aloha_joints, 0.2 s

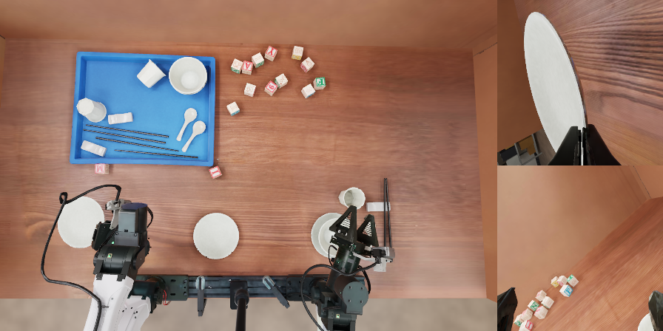R joints -4 0 1 1 15 39, 234 -309 201, 94 -33 1, -25 -73 -63, 91. L joints -3 65 36 -52 -48 14, 185 366 127, 15 73 -66, -14 -65 -75, 3. Camera 296 -4 940, 8 -3 -100, 2 -100 3
[-0.050, 1.128, 0.631, -0.912, -0.841, 0.241, 0.03, -0.072, 0.008, 0.016, 0.014, 0.265, 0.687, 1.00]

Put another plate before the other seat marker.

[-0.068, 1.158, 0.514, -0.910, -0.912, 0.103, 0.00, -0.072, 0.008, 0.016, 0.014, 0.265, 0.687, 1.00]
